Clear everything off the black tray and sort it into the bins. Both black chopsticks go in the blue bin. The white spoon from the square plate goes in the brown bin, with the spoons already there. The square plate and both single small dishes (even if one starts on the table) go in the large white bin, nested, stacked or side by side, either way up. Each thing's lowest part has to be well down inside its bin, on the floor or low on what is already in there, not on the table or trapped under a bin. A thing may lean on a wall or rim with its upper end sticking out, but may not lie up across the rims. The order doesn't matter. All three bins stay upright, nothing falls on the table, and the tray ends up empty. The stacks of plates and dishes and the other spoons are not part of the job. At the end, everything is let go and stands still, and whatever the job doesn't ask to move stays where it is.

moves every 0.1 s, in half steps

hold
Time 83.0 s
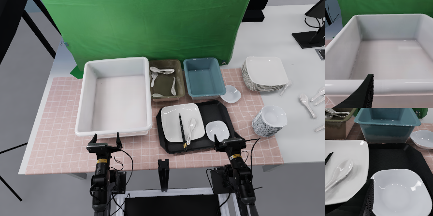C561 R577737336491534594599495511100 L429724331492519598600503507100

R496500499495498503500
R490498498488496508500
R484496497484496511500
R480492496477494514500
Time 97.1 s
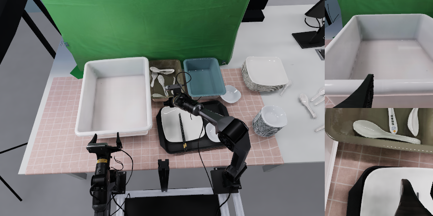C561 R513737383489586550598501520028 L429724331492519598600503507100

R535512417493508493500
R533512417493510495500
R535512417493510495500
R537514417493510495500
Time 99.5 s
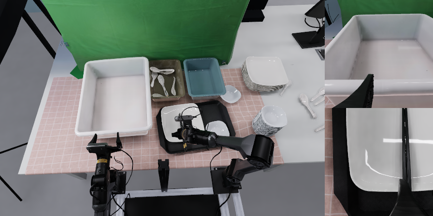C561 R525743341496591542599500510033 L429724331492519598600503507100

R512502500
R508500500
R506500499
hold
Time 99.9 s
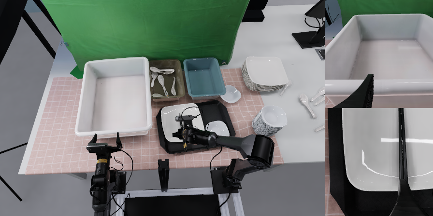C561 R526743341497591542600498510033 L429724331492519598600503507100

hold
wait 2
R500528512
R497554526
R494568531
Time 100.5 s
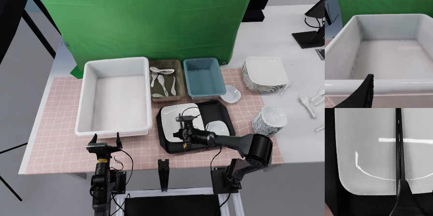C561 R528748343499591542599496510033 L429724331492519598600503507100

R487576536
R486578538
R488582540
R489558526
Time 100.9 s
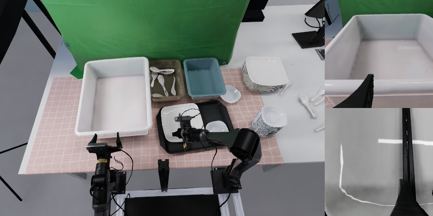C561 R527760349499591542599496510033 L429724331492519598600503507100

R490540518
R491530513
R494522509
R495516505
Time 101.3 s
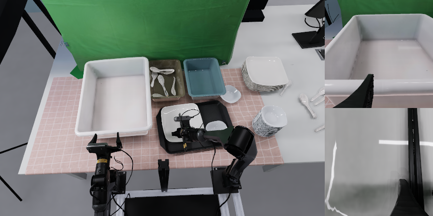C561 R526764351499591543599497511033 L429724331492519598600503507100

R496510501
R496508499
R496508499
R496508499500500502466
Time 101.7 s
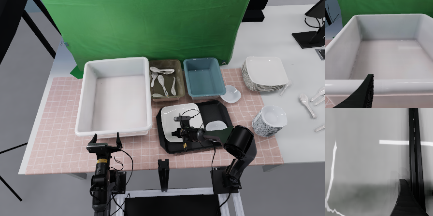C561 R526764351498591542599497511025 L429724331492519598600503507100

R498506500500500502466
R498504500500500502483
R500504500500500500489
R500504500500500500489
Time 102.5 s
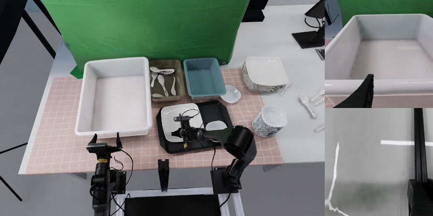C561 R526764351497591541599498511012 L429724331492519598600503507100

R504412513502504500490
R510404531504508503490
R518414542503510505490
R516442532504508503490
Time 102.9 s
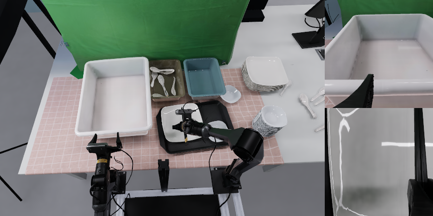C561 R527752356497591542600500507012 L429724331492519598600503507100

R509466516
R503480505
R502482502
R502482502
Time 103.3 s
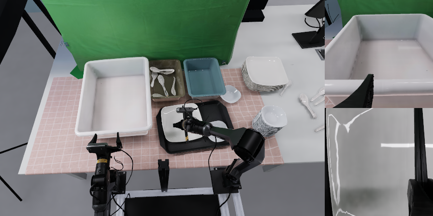C561 R528750356498590543600500506012 L429724331492519598600503507100

R502482502
R500486502
R500490502
R500496500
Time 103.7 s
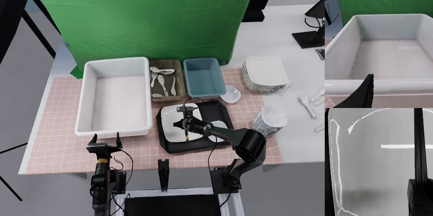C561 R528749357497590543600500506012 L429724331492519598600503507100

hold
hold
hold
R508484522500504502490 L507496503495506505500
R518466544501510504490 L517490507488512510500
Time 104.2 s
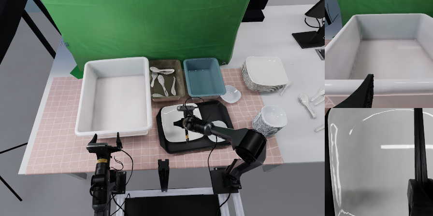C561 R529747359497590543600501504012 L430725331493520598600504506100

R525458562503512507490 L526484511483518515500
R525460568505514507490 L532480514482522519500
R527466570505514507490 L537480517480526520492
R526472574503514507490 L541482520478528520492
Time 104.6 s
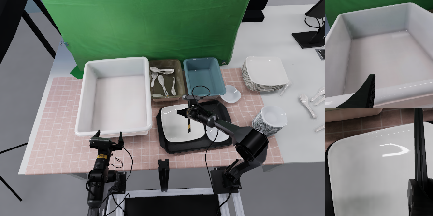C561 R533739371497589546600506495012 L434722334502530595599515493095

R526482576501514506490 L544482523478532520488
R528490577501514506490 L546484523477534522492
R525492578501512506490 L546484525477536522489
R525494578501512506490 L546486525477536524492
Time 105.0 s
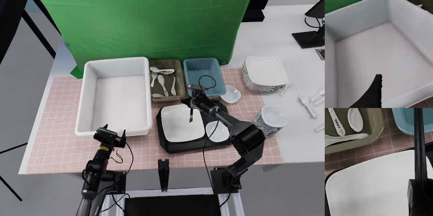C561 R538736384498588548599510486012 L441719337514543589593526473080

R514498552501508504490 L529492518485528515500
R516502552501508504490 L531494516486532511492
R520502563501510506490 L533492519483536513492
R525500578502512509490 L549488520483546515489
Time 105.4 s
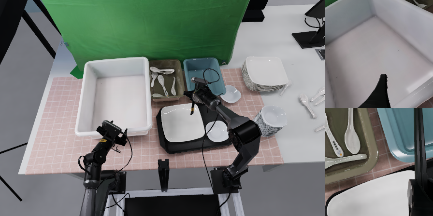C561 R542735394498587549597513480012 L446719340523553582584531456069

R527500581502512509490 L555486519484548517493
R527502581502512509490 L559494513486546518490
R527504581500512508490 L559498510488544520492
R529510581500512508490 L563502502488544522489
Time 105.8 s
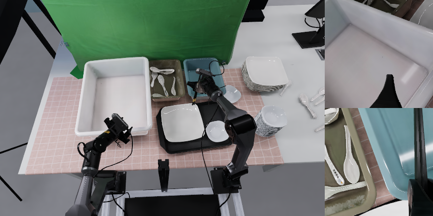C561 R547734408497586550594519473012 L455717342536562570566536434056

R529512579500512508490 L565504499489544524492
R531516579500512508490 L568508495489542524489
R531518579498512508490 L571510493491540525492
R532524578498512508490 L573512490491540525489
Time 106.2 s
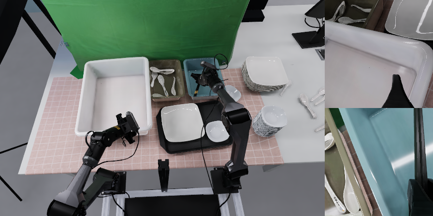C561 R552736421497586551591523466012 L466718342543570557542540419041

R532530576497512507490 L575514490493538525492
R531542569495510507490 L578518487493538527489
R530552565493510505490 L578520487495536527493
R527568548489508502490 L578526487497534528495
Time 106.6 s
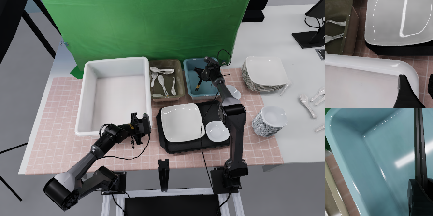C561 R558742433497587549588526459012 L479722340543579545516542411029

R522578535488506500490 L578530487496534530500
R514574521482504499490 L574536486498532530500
R507562516478502498490 L572540486500530531500
R503554507478500498490 L568548487500528531500
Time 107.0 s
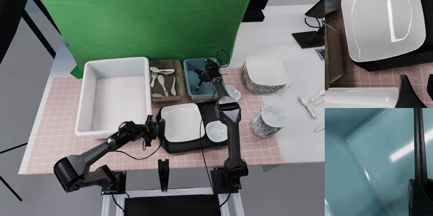C561 R560753437499592540587520455012 L491728337537586536491542410028

R500552500480500498490 L563552490502528533500
R500548498488500498490 L559556489502528533500
R500546500494500499490 L555558490502526531500
R499532504 L542546492503520525500
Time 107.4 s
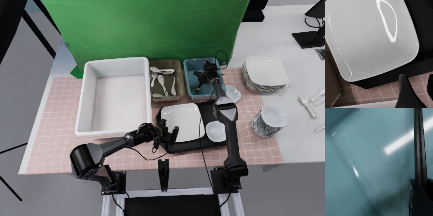C561 R560760436500594533587516453012 L501738336527591532469539413028

R499520506 L532534494502514519500
R499512506502500500519 L521520496502508513500
R499508506502500500519 L513514496500506510500
R499508506502500500513 L507508497501502506500
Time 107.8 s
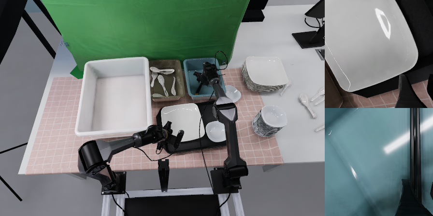C561 R560761436500595533587516453029 L504741335522592531462538416028

R499508506 L504504499
R499508506
R499506504
R498482498
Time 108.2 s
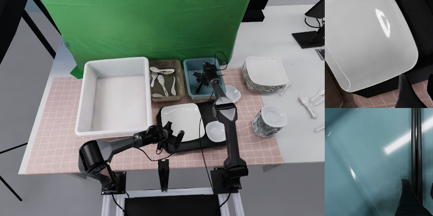C561 R560762437500594533587516453029 L504742335522592531461538416028

R500458492
R500460492
R501452486502500500500
R501452484
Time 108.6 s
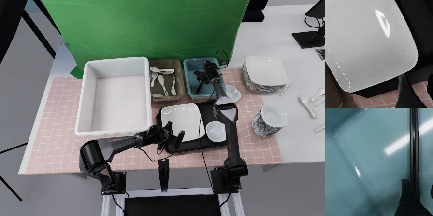C561 R560757436500594534587517453029 L505742335521593531461537416028

R501454482504500501500
R501460486
R500468488
R500472492504500501500
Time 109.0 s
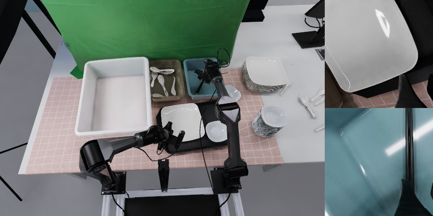C561 R561752434500594535587518454029 L505742335521593531461537416028

R500474492
R500474492
R500474492504500501500
R499478494
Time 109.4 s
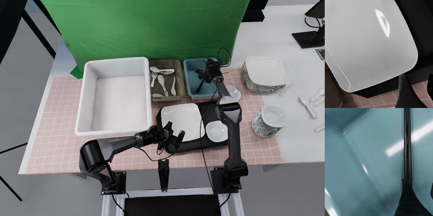C561 R561749433500593536587518454029 L505742335521593531461537416028

R499482496
R498486498
R500490498
R500490498
R498490498
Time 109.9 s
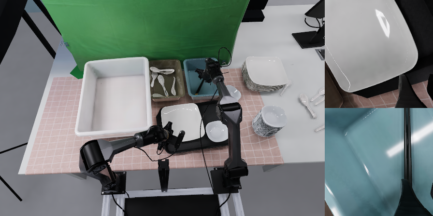C561 R561748433499593537587519454029 L505742335521593531461537416028

R498492498
R500496498
hold
hold
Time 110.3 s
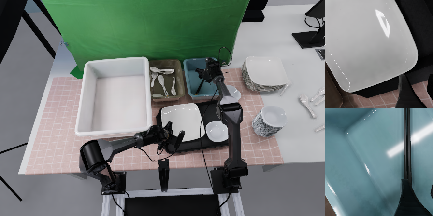C561 R561747433499593537587519454029 L505742335521593531461537416028

hold
hold
R506480481 L502530500
R513458464497500504500 L502560500
R516448458 L504576501
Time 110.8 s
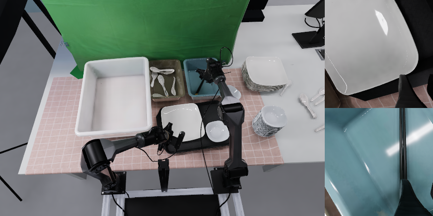C561 R562743429499593537587519454029 L505747335520593531461537416028

R523456447498498508500 L507580505
R530472430494498511500 L512578511
R532484429493498513500 L514576513
R532488429497498514500 L509560514
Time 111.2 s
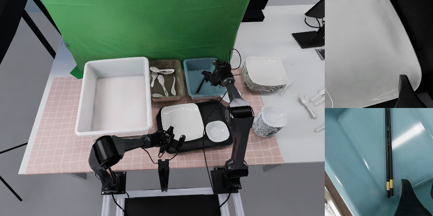C561 R567738417493594534585523453029 L507759336520593531460537416028

R533492427498496512500 L506546513
R530494430500496512500 L504534513
R530498430500498512500 L500522508
R530500430500498512500 L497514504
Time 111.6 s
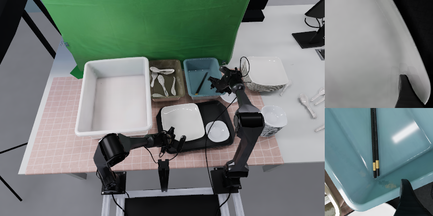C561 R572736404486594532584528453029 L508764338520593532460537416028

R530504428500498512500 L496508501498500498473
R528506428500498512500 L496506501498500500473
R528506428500498512500 L494506501498500500488
R526508428500498512500 L494506501498500500491
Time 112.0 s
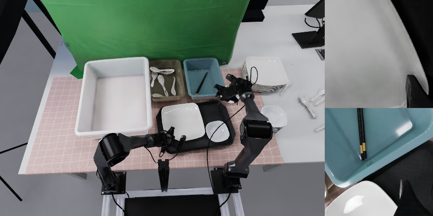C561 R577737391479593531582534453029 L508764338521592532460538416010

R527510426500500512500 L494506499498500500491
R527510426502500511500 L494506497498498500491
R524512427502500511500 L497474495504498499491
R524512429502498511500 L499444494509498496491
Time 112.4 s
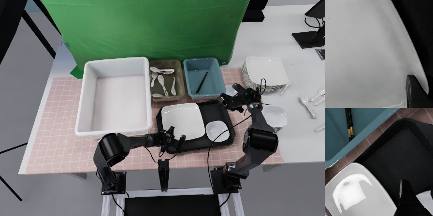C561 R582738378474591531579539453029 L508763339523592533461539417009

R522512429502498511500 L499420496513498494492
R514508452500498508500 L497436495511500498493
R508508457498498508500 L499432496513500498495
R508508457498498508500 L503418496515500495500
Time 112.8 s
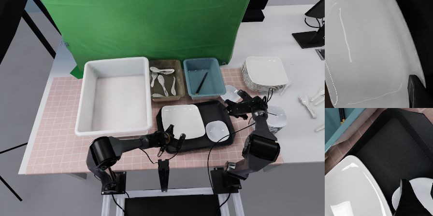C561 R585739370471590534577543453029 L508753338525589538463545419005

R508512449498498508500 L505402497520500494500
R504508460498498508500 L504418499515500495500
R502508460497498507500 L496416499514502491500
R503510456498498510500 L490402500514506482500
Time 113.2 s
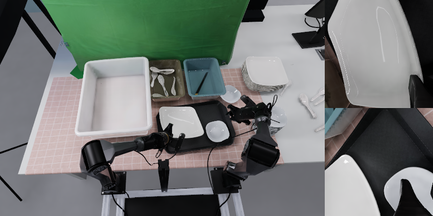C561 R588740363469589534575545452029 L506744337525587542463549421003

R506512448498498510500 L486388499514510478498
R502508460498496508500 L494404501512510480499
R500508459498496508500 L491406513514502480499
R501510455498498508500 L485402524518496481499
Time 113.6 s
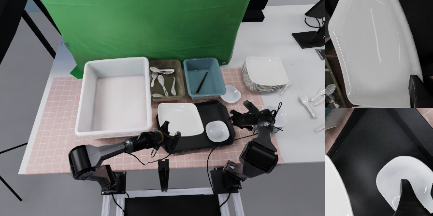C561 R589742356467588534574547452029 L502734336531584544464553424003

R501510451498498510500 L482392531520492480499
R499508461498498510500 L490400529518494481499
R499508461498498510500 L492408533520492481499
R497508461498498508500 L491418535520492483499
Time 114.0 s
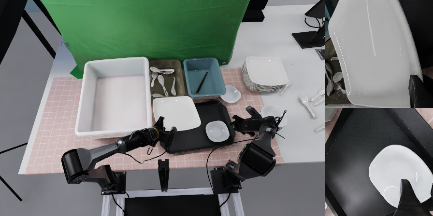C561 R591743349465587535572549451029 L498726339531582549470557424003

R497508461498496508500 L489422535520490483499
R496506467498496508500 L491424535518490483499
R496506471498496508500 L496426532518492483499
R494504476498498508500 L499430528517492485499
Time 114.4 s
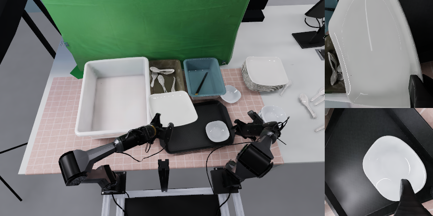C561 R592744345463586535571550450029 L494723342529580553475560424003

R494504478498498508500 L501432525517494485499
R493502482499496506500 L502436523515496485499
R491502482501496506500 L502436523515496485499
R491502482501496506500 L502436523515496485499
